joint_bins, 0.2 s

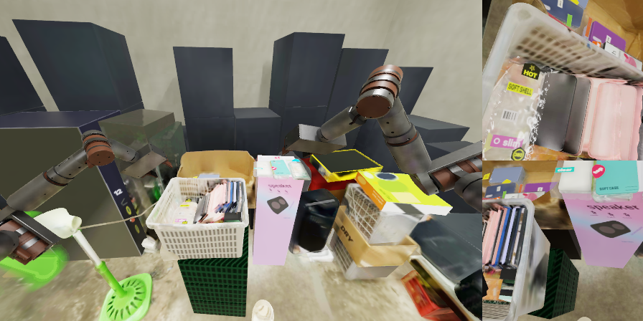R joints -6 62 52 -104 51 111 59, 668 -193 1162, 69 22 -69, 12 -98 -19, 72. L joints -138 -52 125 -108 -42 85 -79, 769 351 1022, 60 -27 -75, 25 -83 50, 72. Torso joints 426. Base. Camera 147 -1 1416, 87 0 -49, 0 -100 0

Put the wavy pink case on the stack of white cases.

128 128 128 128 128 128 128 255 128 128 128 128 128 128 128 254 128 135 132 127
